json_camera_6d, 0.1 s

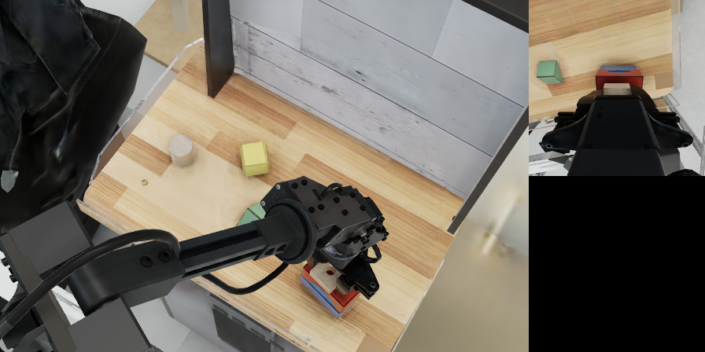R 68 95 792, -1 40 92, 70 66 -28, 29. Camera 855, 0 -40 -92
{"arm": {"position": [0.068, 0.095, 0.792], "rotation": [0.717, -0.636, 0.285, 0.697, 0.662, -0.276], "gripper": 0.029}}

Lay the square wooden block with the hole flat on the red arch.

{"arm": {"position": [0.070, 0.095, 0.792], "rotation": [0.718, -0.641, 0.271, 0.696, 0.661, -0.281], "gripper": 0.018}}
